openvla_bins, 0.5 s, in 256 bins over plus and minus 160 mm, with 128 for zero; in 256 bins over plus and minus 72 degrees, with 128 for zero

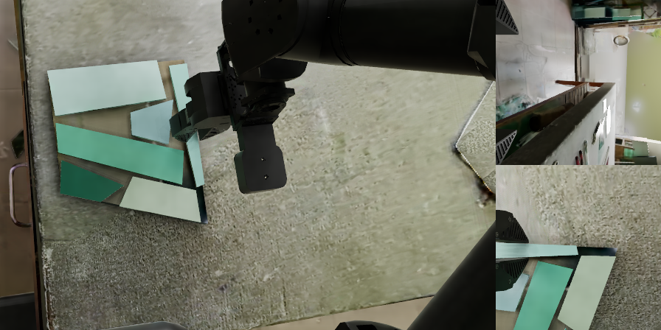R -77 -49 853, -32 20 93, -93 14 -35, 19. L -527 -254 698, -9 -88 48, 95 7 31, 108. Camera 845, 33 -19 -93

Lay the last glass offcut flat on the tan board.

127 128 129 129 128 128 81 128 128 128 128 128 128 255
